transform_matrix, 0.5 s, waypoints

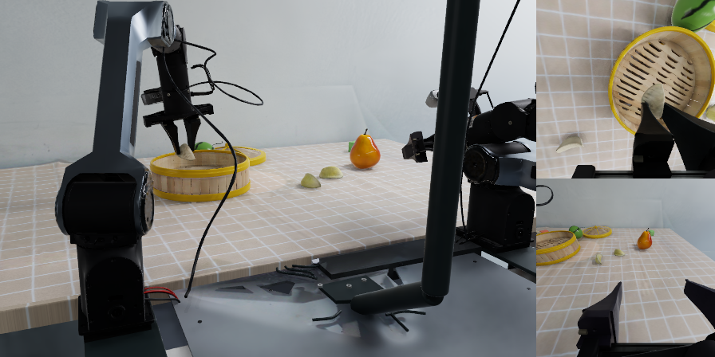R 171 -311 112, 92 -6 -39, -5 -100 5, 100. L 447 108 99, 15 -13 -98, 6 -99 14, 24. Camera -547 330 293, 89 -37 -25, -39 -92 0
right matrix: 0.396 -0.047 0.917 0.171 0.027 -0.998 -0.063 -0.311 0.918 0.049 -0.394 0.112; gripper: 0.100
left matrix: 0.987 0.061 0.149 0.447 0.080 -0.989 -0.127 0.108 0.139 0.137 -0.981 0.099; gripper: 0.024

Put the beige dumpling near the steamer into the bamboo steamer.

left matrix: 0.985 0.034 0.169 0.451 0.055 -0.991 -0.121 0.107 0.163 0.129 -0.978 0.100; gripper: 0.000
